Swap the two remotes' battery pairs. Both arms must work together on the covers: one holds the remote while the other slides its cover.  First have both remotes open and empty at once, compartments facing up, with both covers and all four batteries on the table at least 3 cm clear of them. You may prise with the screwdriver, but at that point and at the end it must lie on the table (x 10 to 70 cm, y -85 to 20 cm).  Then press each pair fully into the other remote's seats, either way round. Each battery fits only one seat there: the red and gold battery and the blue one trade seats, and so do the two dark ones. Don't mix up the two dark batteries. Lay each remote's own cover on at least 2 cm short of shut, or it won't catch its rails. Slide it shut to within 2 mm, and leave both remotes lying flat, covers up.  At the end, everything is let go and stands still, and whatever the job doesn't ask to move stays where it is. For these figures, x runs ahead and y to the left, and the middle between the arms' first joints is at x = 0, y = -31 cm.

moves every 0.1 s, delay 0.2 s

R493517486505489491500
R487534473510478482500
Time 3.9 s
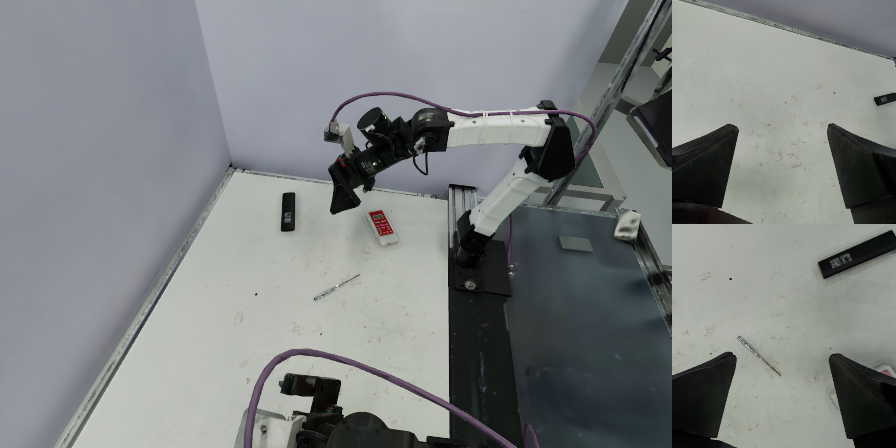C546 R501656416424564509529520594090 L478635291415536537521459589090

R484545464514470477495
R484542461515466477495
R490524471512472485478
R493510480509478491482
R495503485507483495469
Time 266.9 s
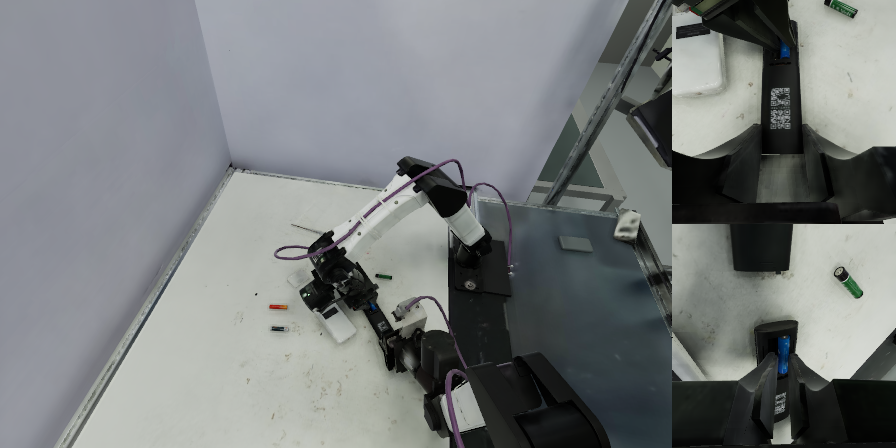C546 R523705379523590537580461545009 L532705356463538585591499541040

R501490562487450518493 L494530476486495498490
R487496550483449523493 L494530476486495498490
R480497541481448527493 L494530476486495498490
R478498537480448528493 L494530476486495498490
R474506523485458524493 L494530476486495498490
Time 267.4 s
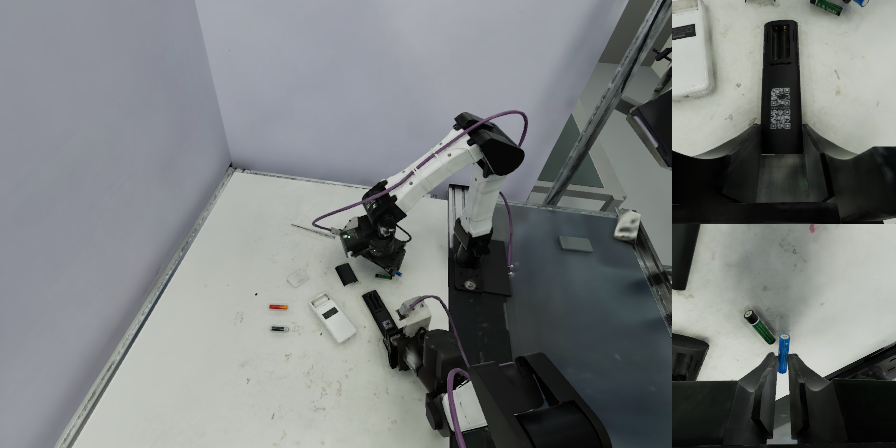C546 R538702404499598521548482586009 L533705357464538585592499539040

R470514511490468521493 L494530476486495498490
R465510500495477518493 L494530476486495498490
R466503496496485516493 L494530476486495498490
R467498496497490515492 L494530476486495498490
R469497496497494515492 L494530476486495498490
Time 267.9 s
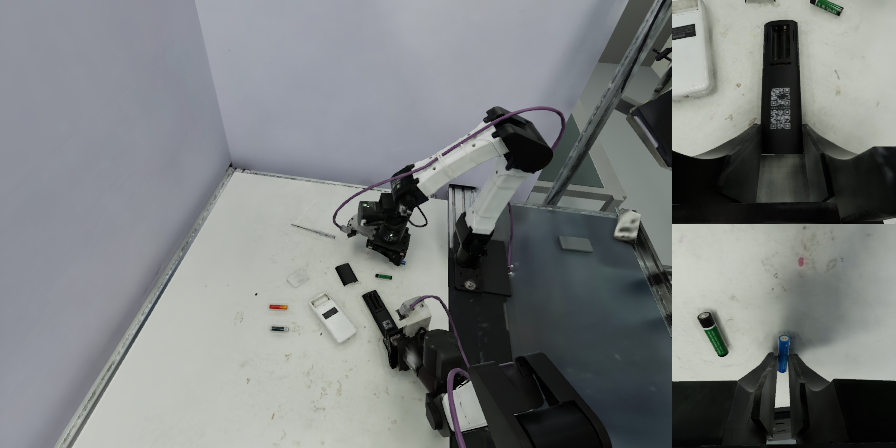C546 R539707410489599509524494597009 L533705357464538585592499539040

R471497496497495514493 L494530476486495498490
R471497496497496514493 L494530476486495498490
R471497496497496514493 L494530476486495498490
R471497496497496514493 L494530476486495498490
R486497498499498507493 L496530476486495498490
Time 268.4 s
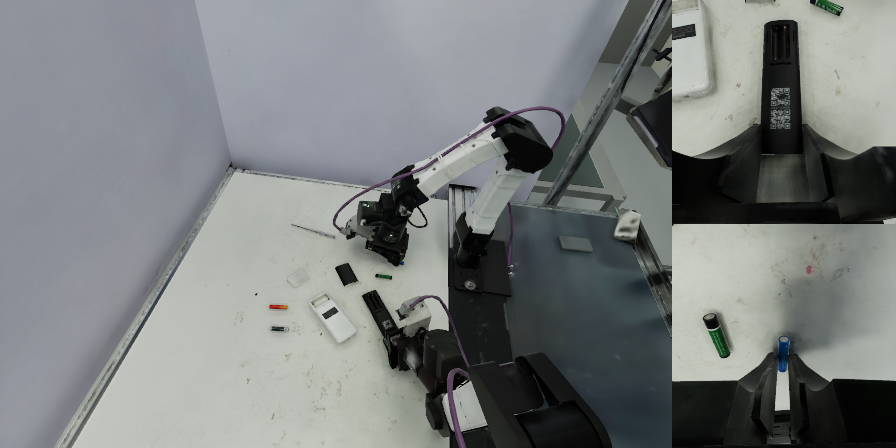C546 R539707410488599509522494597009 L533705357464538585592499539040

R500498500500500500493 L498530477486495498490
R500498500500500500517 L500530477486495498490
R499498500500500501517 L502530478486495498490
R498484499499500501515 L501530477486494498490
R492467499499499504500 L500530478486495498490
R474460493499498508500 L500530478486496497490
R455455487499497513500 L501530478486497497490
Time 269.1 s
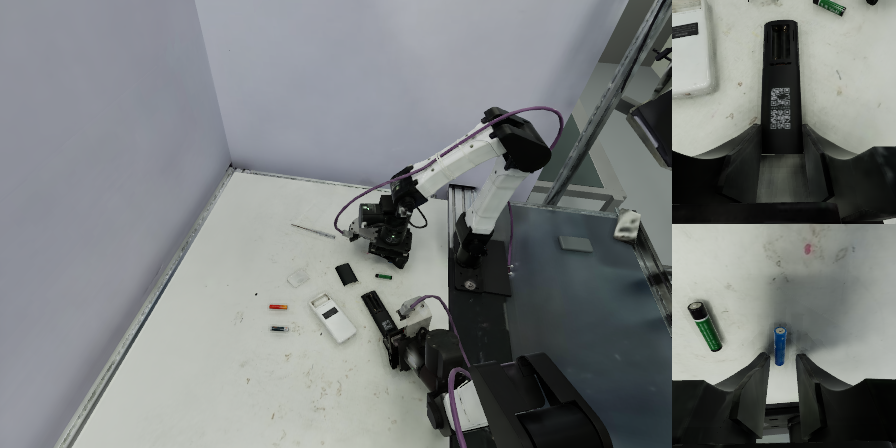C546 R544707410497600509522492597024 L533705356462538584591499542040

R453464487499497514500 L501530478486497497490
R450476484499497513500 L500530478486497497490
R450486482499497511500 L500530478486497497490
R443488480499497512500 L500530478486497497490
R436486477498496515500 L501530478486497497490
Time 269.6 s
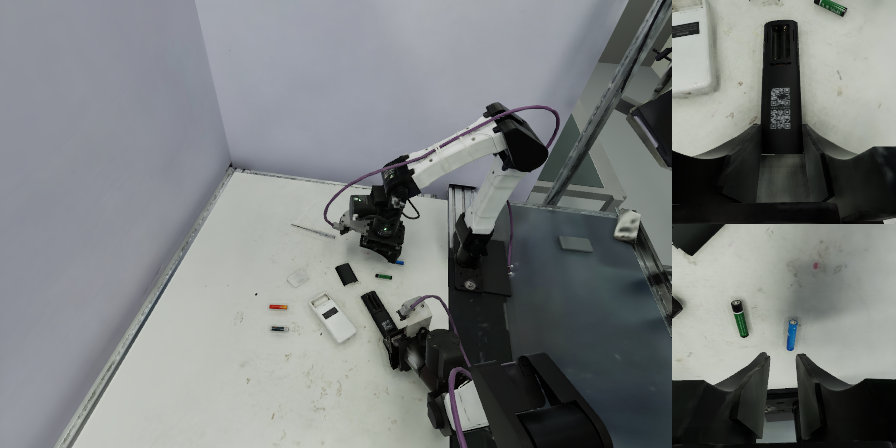C546 R534699406494599509520493598024 L533705356462538584591499542040

R431485477498497517500 L501530478486497497490
R429484477498497518500 L500530478486497497490
R427485476498497518500 L500530478486497497490
R427484475498496518500 L501530478486497497490
R428484475498496519500 L501530478486497497490
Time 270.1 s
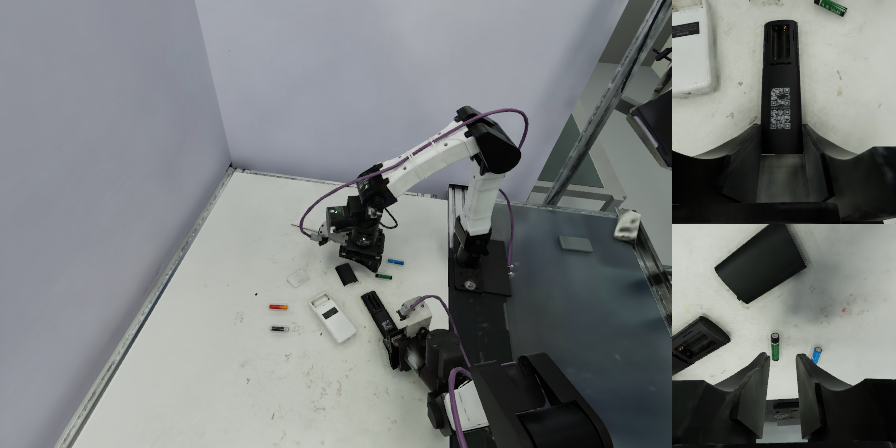C546 R520699400492599508517494598024 L533705356462538584591499542040

R428483475498496519500 L500530478486497498490
R428482475498496519500 L500530478486497497490
R428482476498496519500 L501530478486497497490
R428481476498496518500 L501530478486497497490
R430481475498496518500 L501530478486497497490
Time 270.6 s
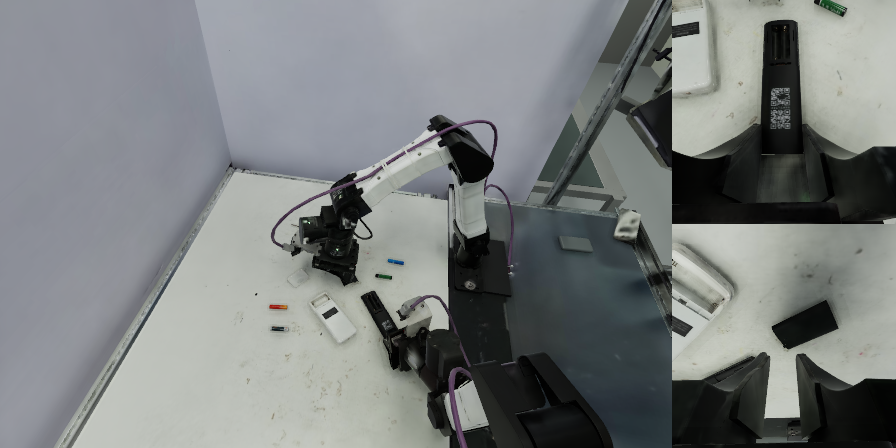C546 R503700392486599506514496599024 L533705356462538584591499542040

R431480475499496518500 L500530478486497497490
R434480475499496517500 L500530478486497497490
R435480476499496516500 L501530478486497497490
R436479477499496515500 L500530478486497497490
R439480478499496515500 L501530478486497497490
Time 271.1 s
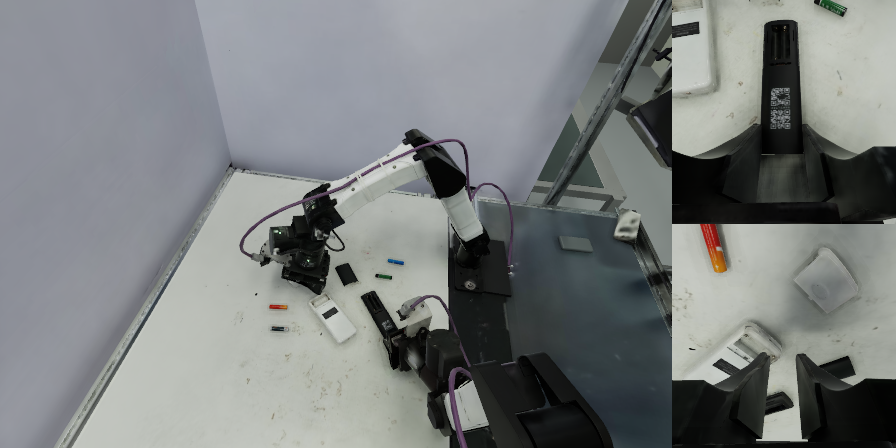C546 R485701384478598504511499599024 L533705356462538584591499542040

R446480480500496514500 L500530478486497498490
R453481482500496513500 L501530478486497497490
R458480485500496513500 L500530478486497497490
R463480487500497512500 L500530478486497497490
R470482491500497512500 L501530478486497497490
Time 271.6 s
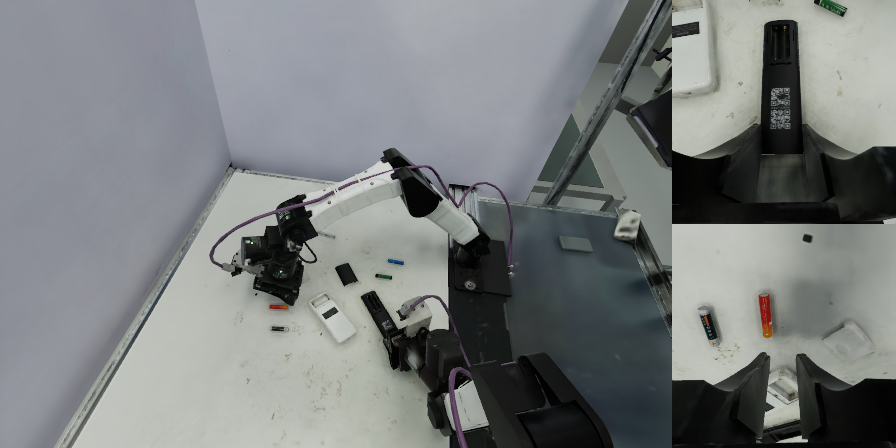C546 R470702378474597502509500600024 L533705356462538584591499542040

R474485493500497512500 L500530478486497497490
R478487494500497512500 L500530478486497497490
R477489494500497512500 L501530478486497497490
R477492493500497512500 L501530478486497497490
R476493493499497512500 L500530478486497497490
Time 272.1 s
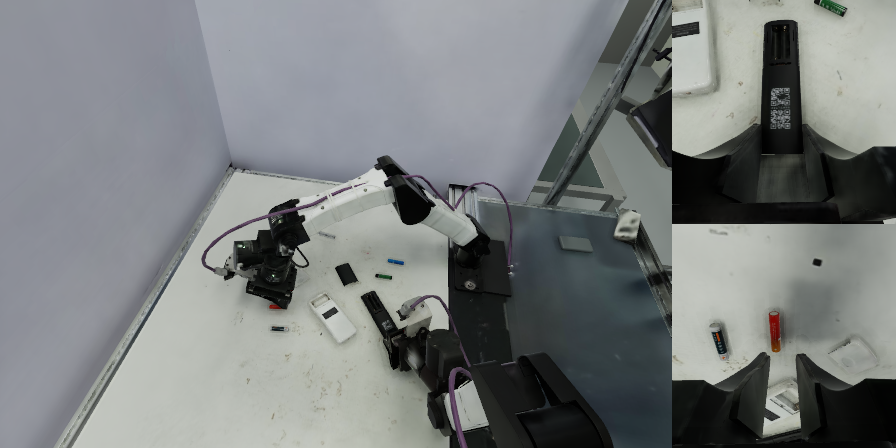C546 R468703377474596503509500600024 L533705356462538584591499542040

R476494493499497512500 L500530478486497497490
R477492493499497512500 L501530478486497497490
R477489493499497512500 L500530478486497497490
R477487493499497512500 L500530478486497497490
R476485493499497512500 L501530478486497497490
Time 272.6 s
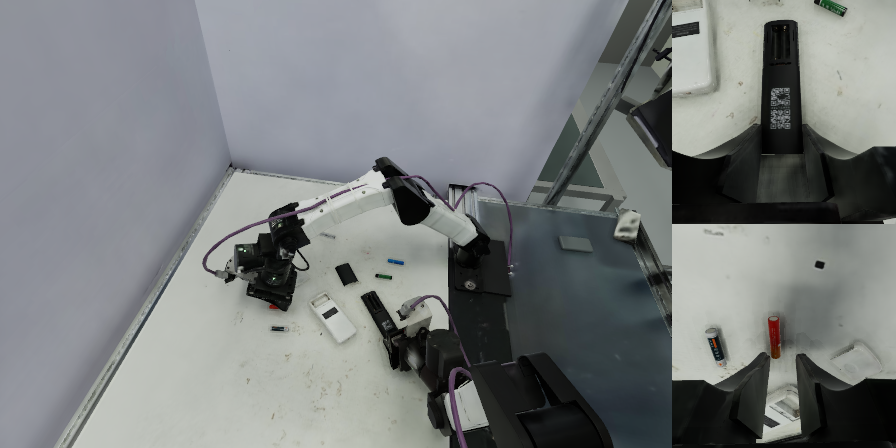C546 R468706377474597503509499600024 L533705356462538584591499542040

R477485493499497512500 L501530478486497497490
R477485493499497512500 L500530478486497497490
R477485493499497512500 L500530478486497497490
R476485493499497512500 L501530478486497497490
R477485493499497512500 L501530478486497497490
R478485494499498512500 L500530478486497497490
R479485494500498511500 L500530478486497497490
R480485495500498510500 L500530478486497497490
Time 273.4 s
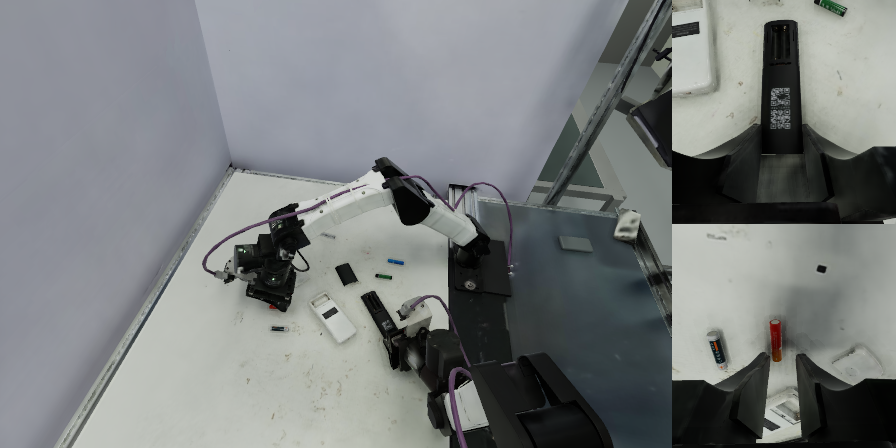C546 R467706377473596502508500600024 L533705356462538584591499542040

R482486495500498510500 L501530478486497497490
R482485495499498510500 L501530478486497497490
R482485495499498510500 L500530478486497497490
R482486495499498510500 L501530478486497497490
R482486495499498510500 L500530478486497497490
R482486495499498509500 L500530478486497497490
R482485495500498509500 L501530478486497497490
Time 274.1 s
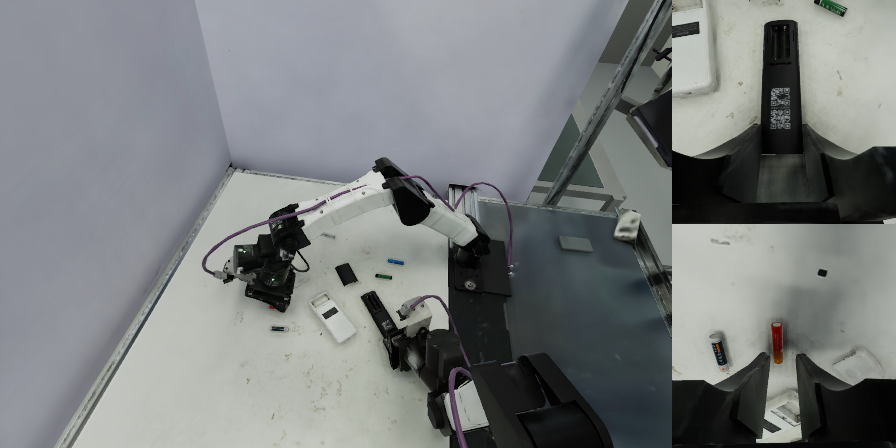C546 R467706376472596503508500600024 L533705356462538584591499542040

R482485495500498509500 L501530478486497497490
R482485496499498509500 L500530478486497497490
R483485495499498509500 L500530478486497497490
R482485496499498509500 L501530478486497497490
R482485496499498509500 L501530478486497497490
R482485495499498509500 L500530478486497497490
R483488495500497509500 L500530478486497497490
R484491495500497508500 L500530478486497497490
R485494495500497507500 L501530478486497497490
R485494495500497507500 L500530478486497497490
R485493495500497508500 L500530478486497497490
R484491495500497508500 L501530478486497497490
R484489495499497508500 L501530478486497497490
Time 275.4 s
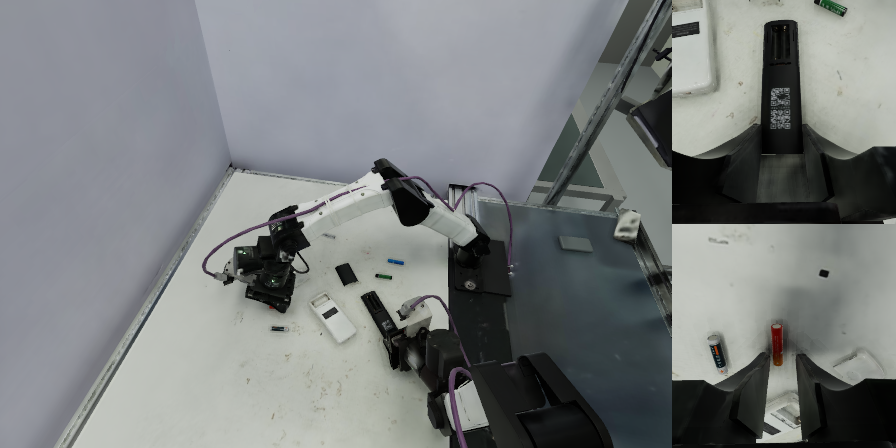C546 R467707376473596503508499600024 L533705356462538584591499542040

R484488495499497509500 L500530478486497497490
R484488495499497509500 L500530478486497497490
R484489495499498508500 L501530478486497497490
R483487495499498509500 L501530478486497497490
R483487495499498509500 L500530478486497497490
R483487495499498509500 L500530478486497497490
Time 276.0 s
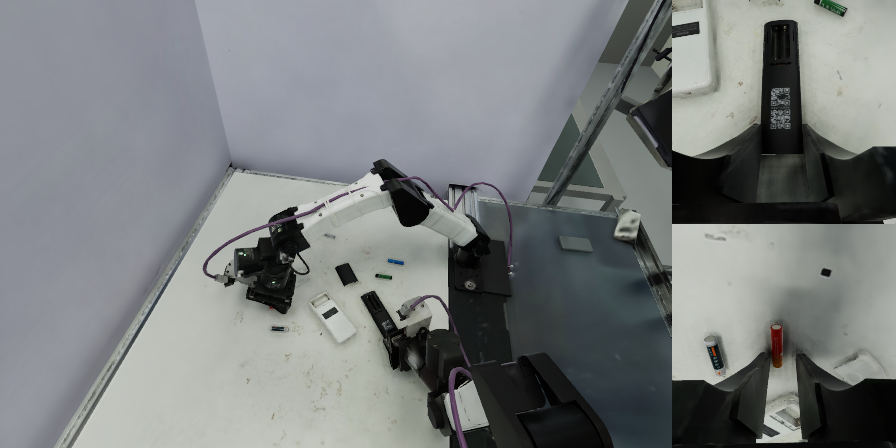C546 R467707376473596503507499600024 L533705356462538584591499542040

R483487495499498509500 L500530478486497497490
R483487495499498509500 L501530478486497497490
R482487495499498509500 L500530478486497497490
R484487495499498508500 L500530478486497497490
R486488496499498507500 L501530478486497497490
R488488497500499506500 L501530478486497497490
R489488497499499506500 L500530478486497497490
R489488497499499506500 L500530478486497497490
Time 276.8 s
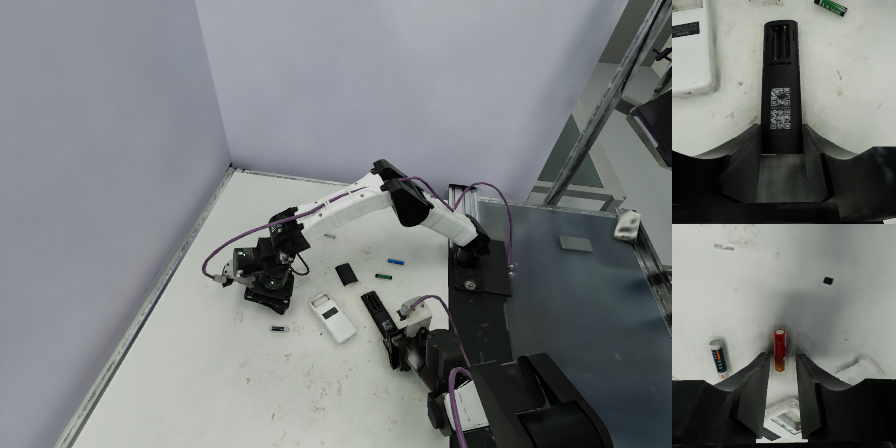C546 R466707376471596502506499600024 L533705356462538584591499542040

R489488497499499506500 L501530478486497497490
R490488497499499506500 L501530478486497497490
R490488497499499505500 L500530478486497497490
R491488498499499505500 L500530478486497497490
R491488498500499505500 L500530478486497497490
R491488498500499505500 L501530478486497497490
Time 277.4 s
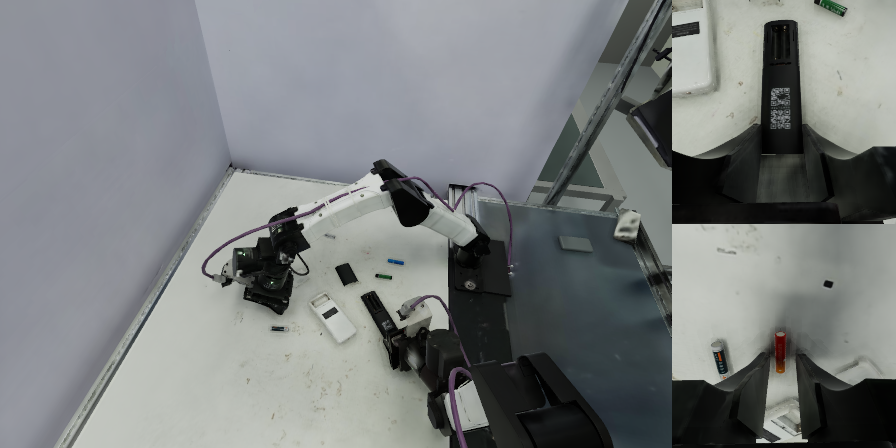C546 R465707376470595502505499600024 L533705356462538584591499542040

R491489498499499505500 L501530478486497497490
R491489497499499505500 L500530478486497497490
R492491498500499504500 L500530478486497497490
R492494498500499504500 L500530478486497497490
R493495498500499503500 L501530478486497497490
R493498498 L501530478486497497490
R494501498 L500530478486497497490
R494502498500500502500 L501530478486497497490
R495505498 L501530478486497497490
R496507499501500500500 L500530478486497497490
R496507499 L500530478486497497490
R497510499 L501530478486497497490
R500500500 L501530478486497497490
L500530478486497497490
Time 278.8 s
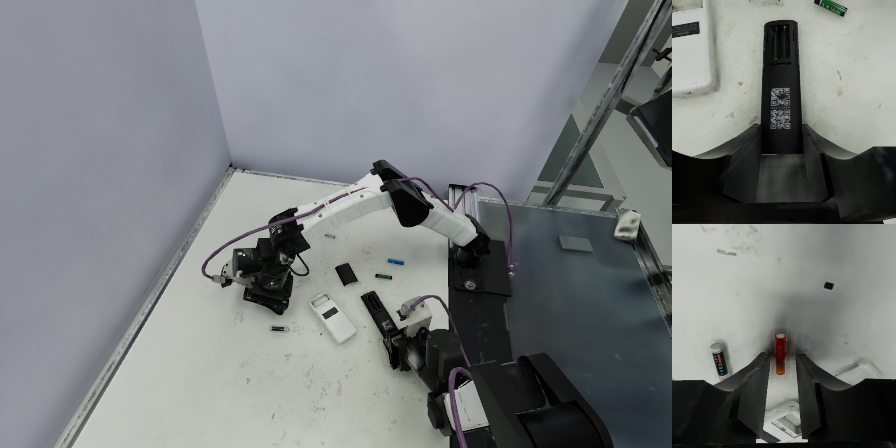C546 R465708376469595502505499600024 L533705356462538584591499542040

R500499500 L500530478486497497490
R500498500 L501530478486497497490
L501530478486497497490
R500498500500500500476 L500530478486497497490
R500499500500500500476 L500530478486497497490
R500498500500500500485 L501530478486497497490
R500498500500500500492 L501530478486497497490
R500498500500500500492 L500530478486497497490
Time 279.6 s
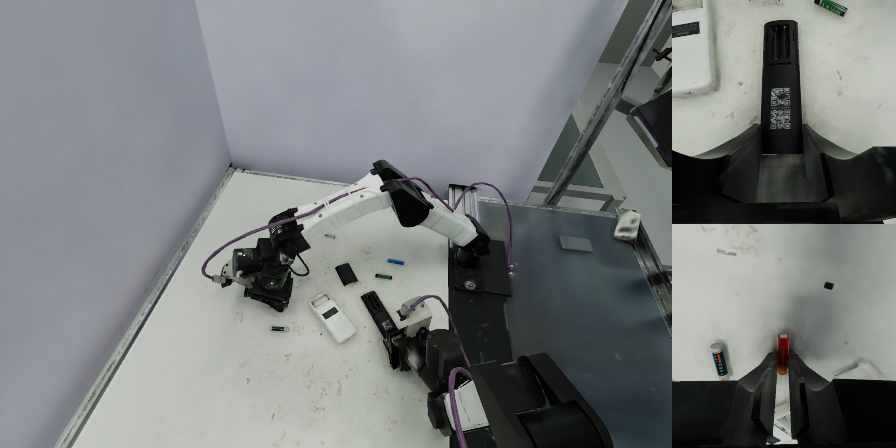C546 R465708376469595503505499600009 L533705356462538584591499542040

R500498500500500500492 L500530478486497497490
R500483500 L501530478486497497490
R500469500 L501530478486497497490
R506456500500504500492 L501530478486497497490
R510450500499507502492 L500530478486497497490
R535464502499519501492 L500530478486497497490
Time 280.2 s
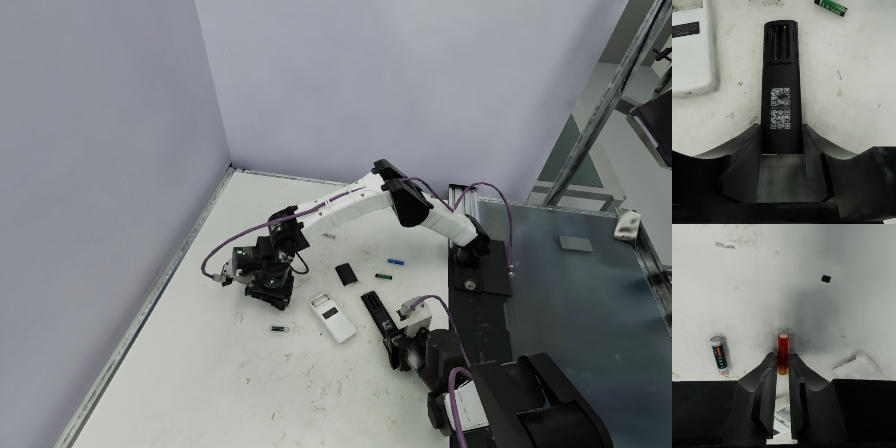C546 R465703376470595503506499600009 L533705356462538584591499542040

R556470503499530503492 L501530478486497497490
R568471503499539506492 L501530478486497497490
R561470500498544511492 L500530478486497497490
R551474498498547515492 L500530478486497497490
R552482501498549514492 L501530478486497497490
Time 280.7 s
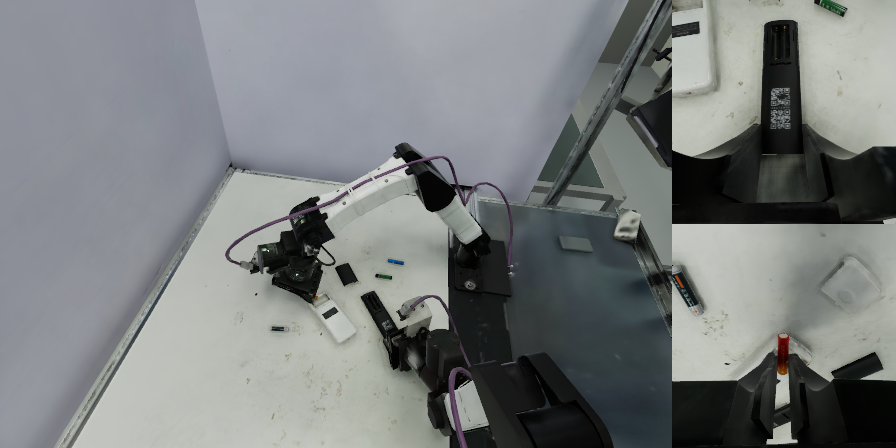C546 R489698377480597513532494594009 L533705356462538584591499542040

R556488503499549512492 L501530478486497497490
R558489503499550511492 L500530478486497497490
R555492504499548510492 L500530478486497497490
R554497506499546509492 L501530478486497497490
R537509508500534507492 L501530478486497497490
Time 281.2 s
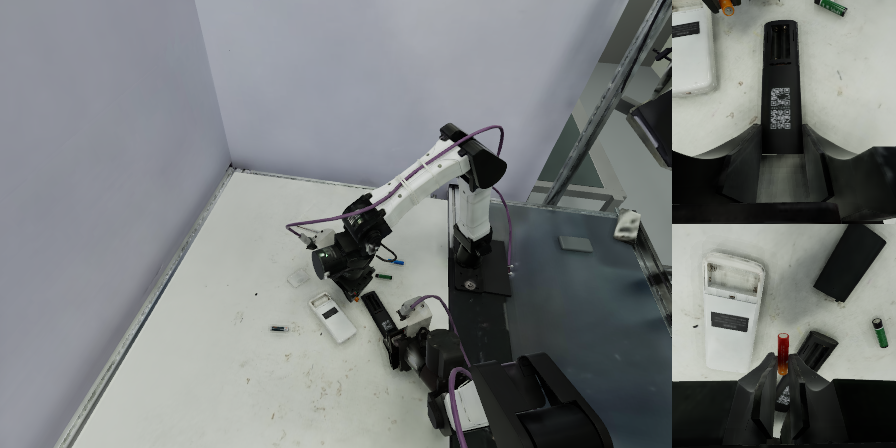C546 R513696376481595524575498566009 L533705356462538584591499542040

R520519508501524505492 L500530478486497497490
R504515506501514505492 L500530478486497497490
R496508504501509505492 L501530478486497497490
R494502502501505505492 L501530478486497497490
R495500503501503503492 L500530478486497497490
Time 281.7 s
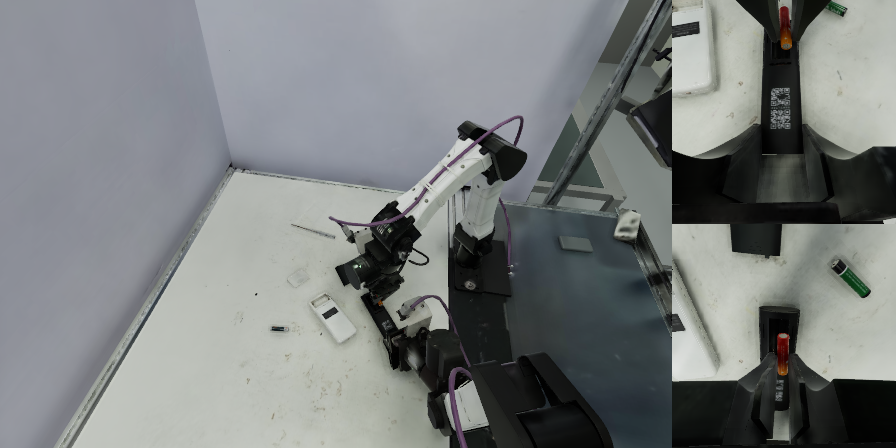C546 R523701377485595528590502543009 L533705356462538584591499542040

R497500504502502502492 L501530478486497497490
R498500504 L501530478486497497490
R499500505 L500530478486497497490
R499500505 L500530478486497497490
R499500505 L501530478486497497490
R499500505 L501530478486497497490
R499500505 L501530478486497497490
R499500504 L500530478486497497490
R500500503 L500530478486497497490
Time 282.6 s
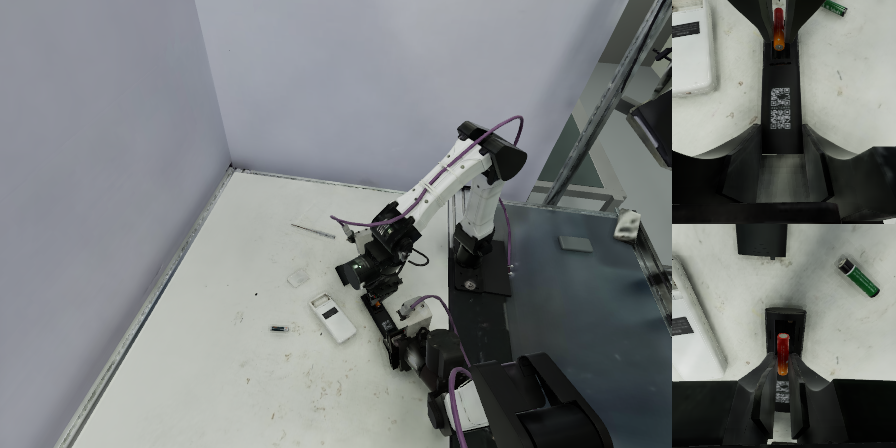C546 R523701377484594529591503541009 L533705356461538584591499542040

R500500502 L500530478486497497490
L501530478486497497490
L501530478486497497490
L501530478486497497490
L500530478486497497490
L500530478486497497490
L501530478486497497490
L501530478486497497490
L500530478486497497490
L500530478486497497490
L501530478486497497490
L501530478486497497490
R502504502 L500530478486497497490
R503506502501500498492 L500530478486497497490
R503507502 L501530478486497497490
R501507501501500497492 L501530478486497497490
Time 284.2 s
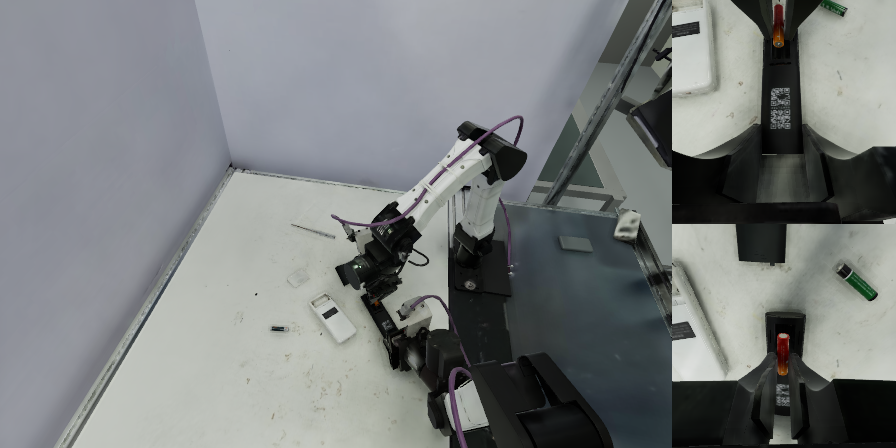C546 R523701378484594531591502541009 L533705356461538584591499542040

R501509501502500497492 L500530478486497497490
R501508500501500497492 L500530478486497497490
R501508501501500497492 L501530478486497497490
R501507500501500498492 L501530478486497497490
R501506500 L500530478486497497490
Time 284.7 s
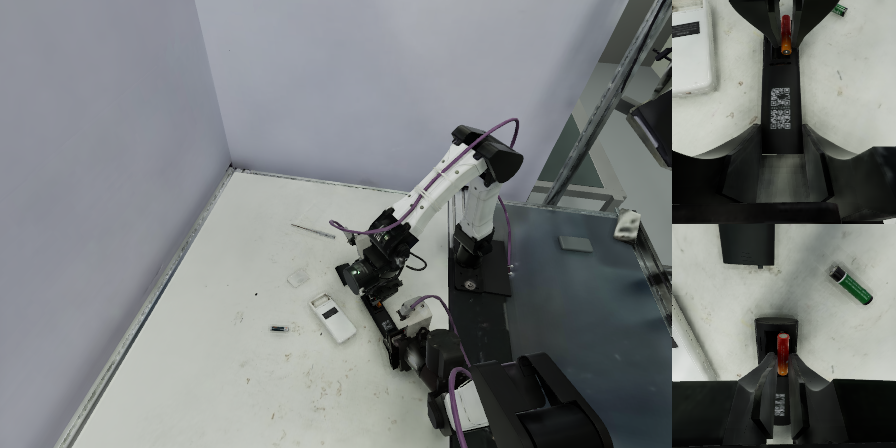C546 R524704379488594533591498541009 L533705356461538584591499542040

R501508501501500497492 L500530478486497497490
R500500500500500500492 L501530478486497497490
L501530478486497497490
R500499500 L500530478486497497490
R500498500 L500530478486497497490
R500497500 L501530478486497497490
R500496500 L501530478486497497490
R500495500 L500530478486497497490
R500494500 L500530478486497497490
R500493499 L501530478486497497490
R500492499 L501530478486497497490
R500493499 L500530478486497497490
R500493499 L500530478486497497490
R499493498 L501530478486497497490
R498493496 L501530478486497497490
R498493496 L500530478486497497490
R498493496 L500530478486497497490
R497493497 L501530478486497497490
R497493497 L501530478486497497490
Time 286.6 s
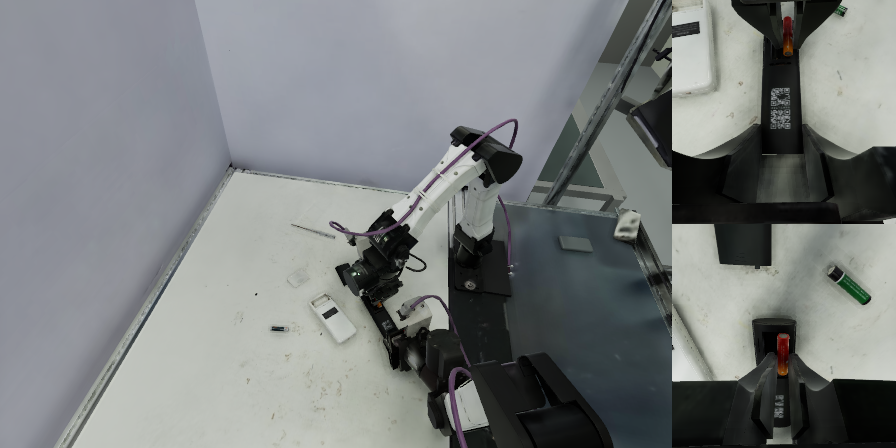C546 R525704379488594533591497540009 L533705356461538584591499542040

R496494497 L500530478486497497490
R497496497 L500530478486497497490
R496496497 L501530478486497497490
R496496496 L501530478486497497490
R496496496 L500530478486497497490
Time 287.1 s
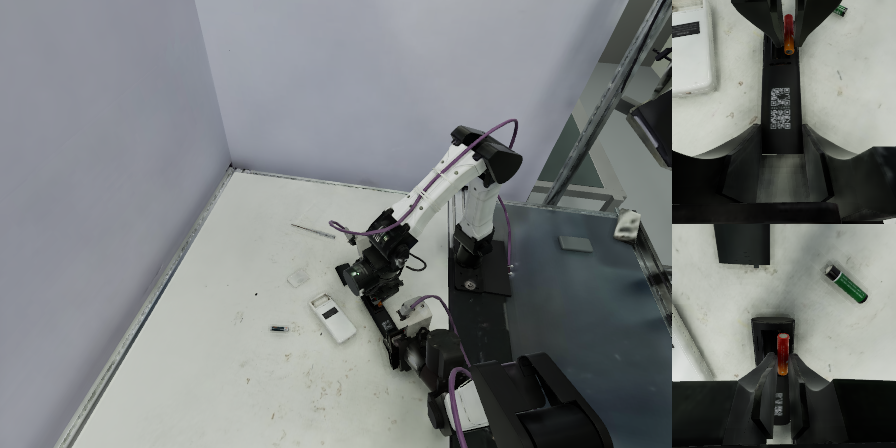C546 R525703379489594534591496540009 L533705356461538584591499542040

R496496497 L500530478486497497490
R496496496 L501530478486497497490
R496496497 L501530478486497497490
R496496497 L500530478486497497490
R496496496 L500530478486497497490
R496496496 L500530478486497497490
R496496496 L500530478486497497490
R496496496 L501530478486497497490
R496496497 L501530478486497497490
R496496497 L500530478486497497490
R498498498 L500530478486497497490
L500530478486497497490
L501530478486497497490
L501530478486497497490
R500502500500500499492 L500530478486497497490
R501506500501500498492 L500530478486497497490
R502506501 L500530478486497497490
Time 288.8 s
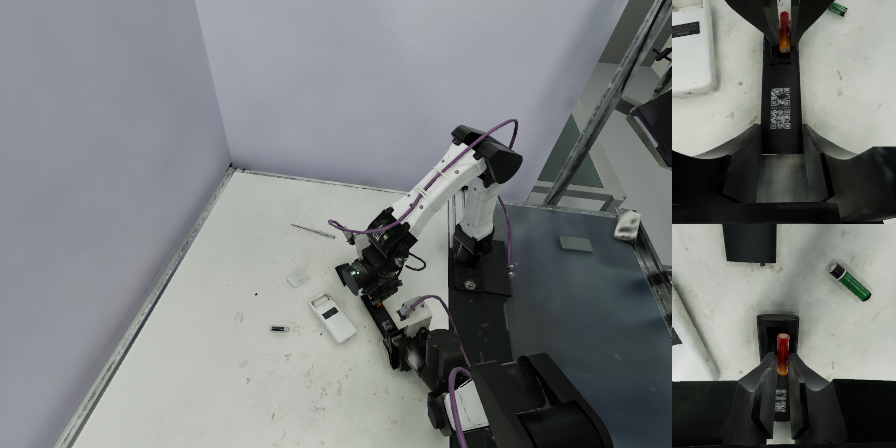C546 R524703378488594533591498540009 L533705356461538584591499542040

R502508501501500497492 L500530478486497497490
R503507501501500497492 L501530478486497497490
R502507501 L501530478486497497490
R502505501 L500530478486497497490
R500500500500500500492 L500530478486497497490
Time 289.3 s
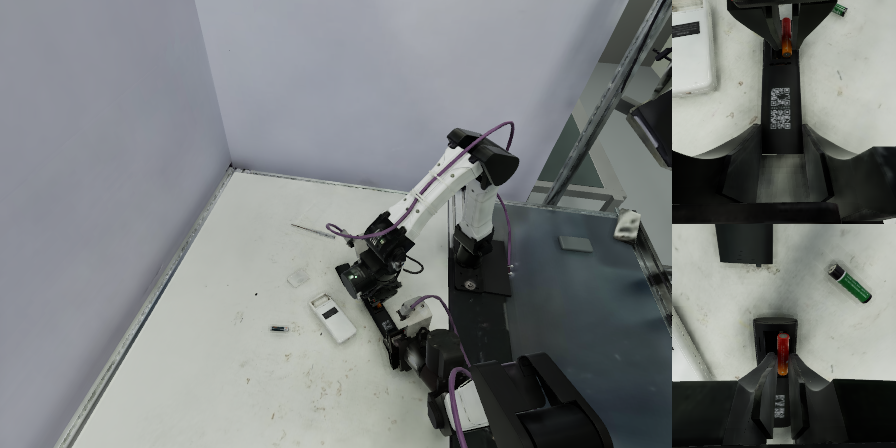C546 R524704378491593535591494540009 L533705356461538584591499542040

L500530478486497497490
L501530478486497497490
L501530478486497497490
R499500501 L500530478486497497490
R498500501 L500530478486497497490
R498500501 L500530478486497497490
R498500501 L501530478486497497490
R498500501 L501530478486497497490
R498500501 L501530478486497497490
L500530478486497497490
L500530478486497497490
L500530478486497497490
L501530478486497497490
R499501502 L501530478486497497490
R499501502 L500530478486497497490
R499501502 L500530478486497497490
R499501502 L500530478486497497490
R499501502 L500530478486497497490
R499500502 L501530478486498497490
L501530478486497497490
L501530478486497497490
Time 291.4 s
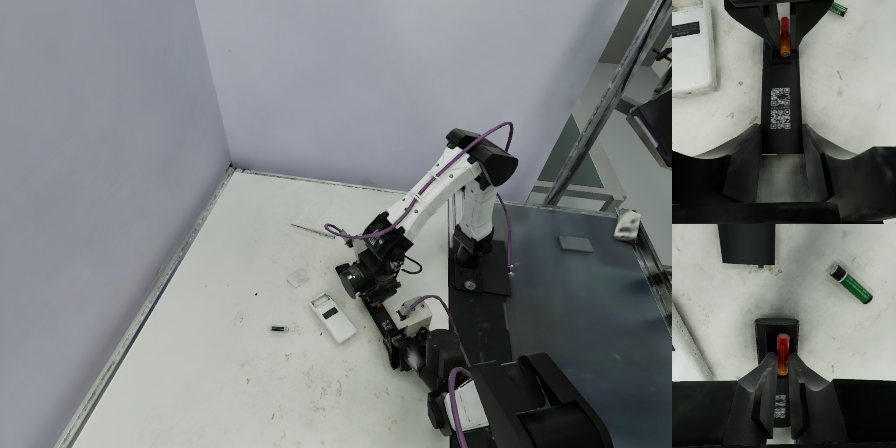C546 R524704379491593535591494541009 L533705356461538584591499542040

L500530478486497497490
L500530478486497497490
R500500500500500500514 L501530478486498497490
R500500500500500500510 L501530478486497497490
R500500500500500500509 L501530478486497497490
L500530478486497497490
R500495500 L500530478486497497490
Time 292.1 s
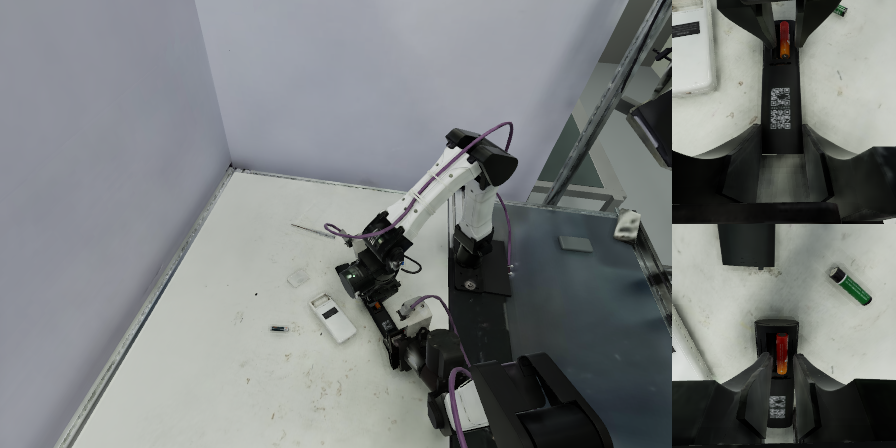C546 R524704379491593535591494541019 L533705356461538584591499542040

R500489500 L500530478486497497490
R498486500494500501500 L501530478486497497490
R496484501488500502500 L501530478486497497490
R496484502482500503500 L501530478486498497490
R496485498477499504500 L500530478486497497490
R501491493481498502482 L500530478486497497490
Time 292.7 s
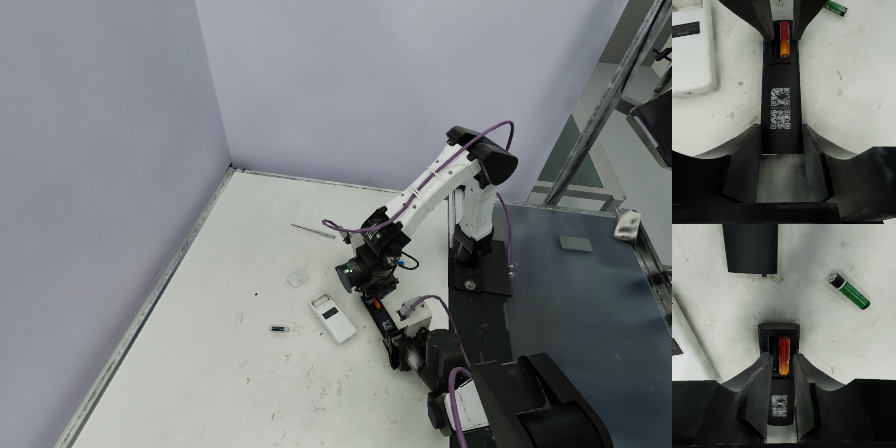C546 R521702381490595530592497539019 L533705356461538584591499542040

R503496489486497501482 L501530478486497497490
R504499487490496500489 L501530478486498497490
R505500489493497500500 L500530478486497497490
R506499491494498500500 L501530478486497497490
R506499491495498500500 L500530478486497497490
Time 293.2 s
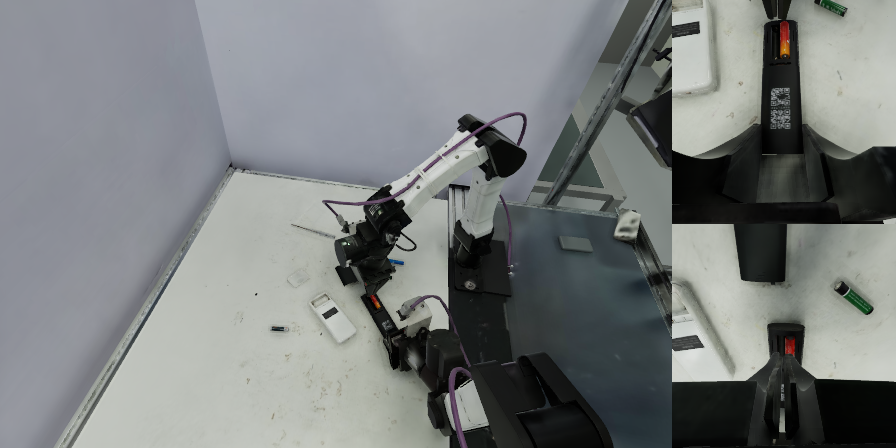C546 R520700381488598519592504540000 L533705356461538584591499542040

R506499492495499500500 L500530478486497497490
R506499492495499500500 L501530478486497497490
R506499493495499500500 L501530478486497497490
R506499493495499500500 L500530478486497497490
R506499492495499500500 L500530478486497497490
R506498492495499500500 L501530478486498497490
R506498492495499500500 L501530478486497497490
R506498493495499500500 L501530478486497497490
R506498493495499500500 L500530478486497497490
R506498493496499500500 L500530478486497497490
R506498493496499500500 L500530478486497497490
R506498493496499500500 L501530478486498497490
R505498493496499500500 L501530478486497497490
R505498493495499500500 L501530478486497497490
R504498494496499500500 L500530478486497497490
R504498495496499500500 L500530478486497497490
R504498495497499500500 L501530478486498497490
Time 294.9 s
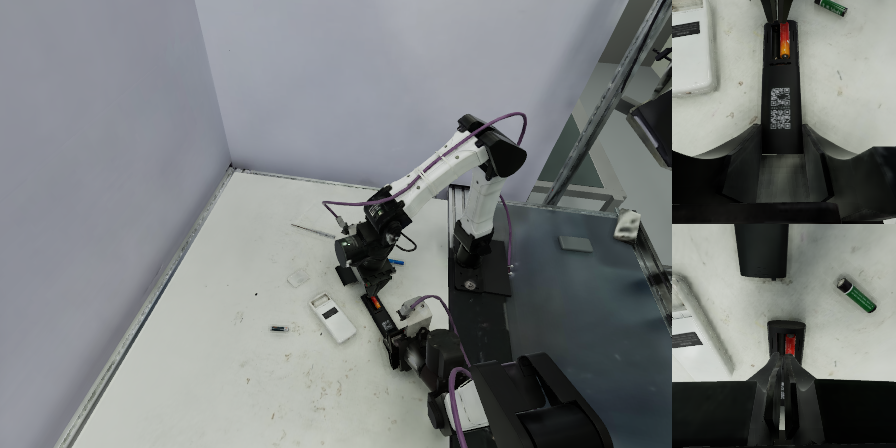C546 R521700381488598517592504540000 L533705356461538584591499542040

R504498495497499500500 L501530478486498497490
R504498495497499500500 L501530478486497497490
R504498495497499501500 L501530478486497497490
R503498495497499501500 L500530478486497497490
R504498495497499500500 L500530478486497497490
R503498495497500500500 L501530478486498497490
R503498495497500500500 L501530478486497497490
R503498495497500501500 L501530478486497497490
R503501495497500500500 L500530478486497497490
R504503496497500498500 L501530478486498497490
R506505496498500497500 L501530478486498497490
R507508497498500496500 L501530478486497497490
R507511496499499496500 L500530478486497497490
R507513497499499495500 L500530478486497497490
R509515497500499494500 L500530478486497497490
R509516498500500493500 L500530478486498497490
R509515498500500494500 L501530478486497497490
R508515498500500494500 L501530478486497497490
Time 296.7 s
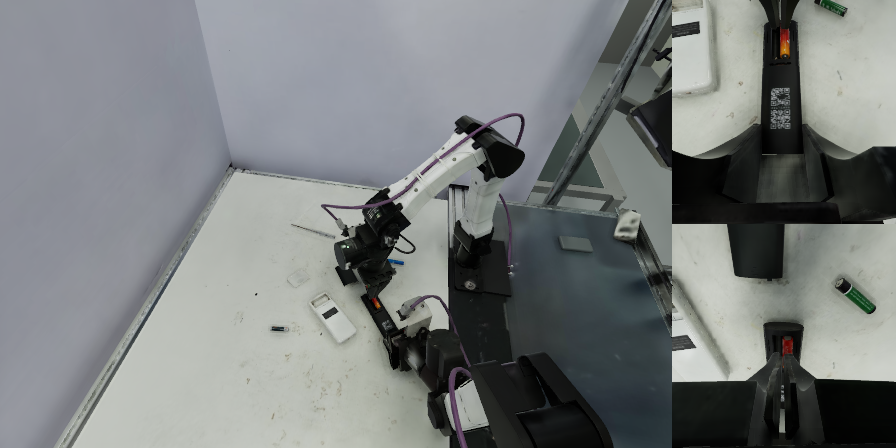C546 R521702381492598518591500540000 L533705356461538584591499542040

R508514497499500494500 L501530478486498497490
R508514498499500494500 L500530478486497497490
R509515498500500493500 L500530478486497497490
R500500500500500500500 L501530478486498497490
R500500500500500500500 L501530478486498497490
